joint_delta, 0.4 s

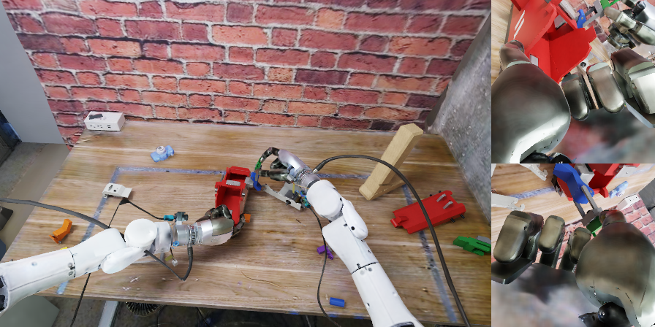R joints -35 -20 -25 -86 -15 -13 16, 691 -24 155, 23 85 -48, -97 26 0, 24, tips 1 -144 245, 1 -177 246, 12 -136 156, 36 -137 150, 50 -146 133. L joints 12 59 84 -98 132 10 17, 578 71 70, 96 -13 -25, -14 -99 0, 73, tips -50 131 231, -50 219 227, -16 150 130, 6 152 125, 21 163 111. Camera 35 -25 880, 68 4 -74, 7 -100 0

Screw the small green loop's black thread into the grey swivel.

R429593483379416276360476r500500500 L500500500500500500500457t500500500i500500500m500500500r500500500
